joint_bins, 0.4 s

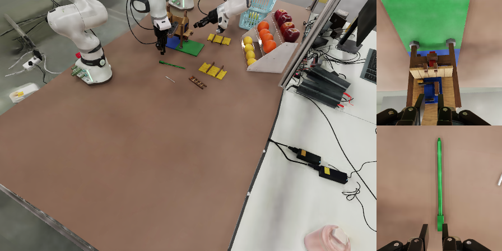R joints -26 -43 89 -154 66 136 -2, 242 -220 85, 7 1 -100, 20 -98 0, 20. L joints -28 52 -21 -68 -22 81 -43, 343 25 176, -79 -7 -61, 4 -100 6, 22. Camera 861 -1141 862, -23 53 -82, 88 47 6

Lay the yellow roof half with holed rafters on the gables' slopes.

172 117 136 106 153 149 147 80 138 103 127 92 135 155 172 177
